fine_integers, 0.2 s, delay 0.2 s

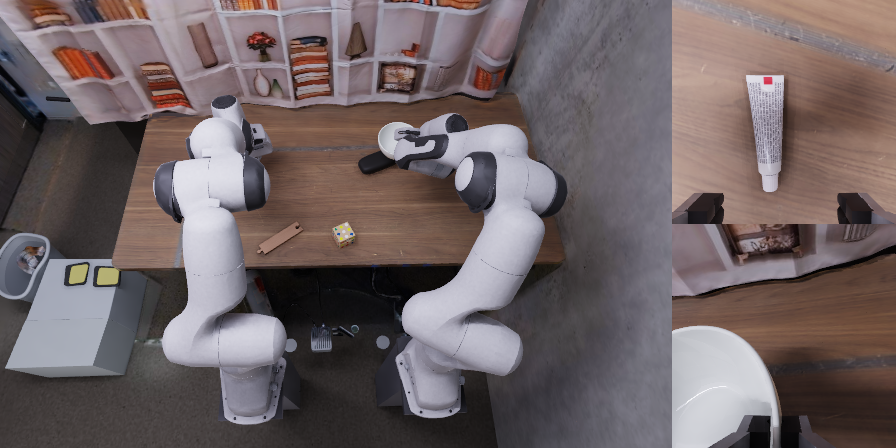R 694 -285 136, 52 15 -84, -1 -98 -19, 6. L 641 299 97, -3 -3 -100, 29 -96 2, 62. Camera -190 27 1239, 46 -2 -89, -3 -100 1
69425,-28546,13609,-28502,968,-7986,595,64060,29946,9669,30772,4586,-562,6231

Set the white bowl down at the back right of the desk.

74911,-36932,9759,-28291,799,-7834,0,64649,31337,8133,30926,5254,-23,6561
